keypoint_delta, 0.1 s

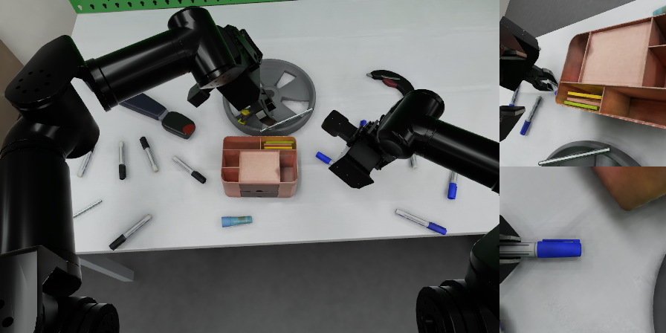R 218 838 424, -20 97 16, 63 0 77, 14. L 21 647 472, 56 80 -21, 0 26 97, 46. Camera 857, -4 89 46, 100 4 0

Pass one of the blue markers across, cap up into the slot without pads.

R500481500508500511490500488 L500500500500501504500499496
